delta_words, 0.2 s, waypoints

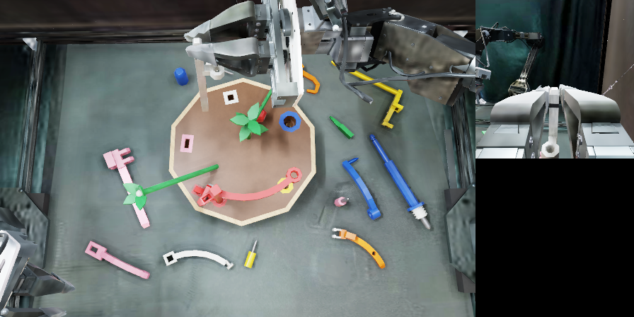R -51 367 211, -99 -11 -8, -8 2 100, 9. L -231 493 -75, 48 87 -14, 41 -8 91, 24. Camera 718, -1 98 22, 100 1 0

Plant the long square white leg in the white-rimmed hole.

R right 12 down 54 away 41 tipaway 3 ccw 6 tipright 3 close 9 L left 12 down 14 near 5 tipnear 5 ccw 3 tipleft 2 open 1
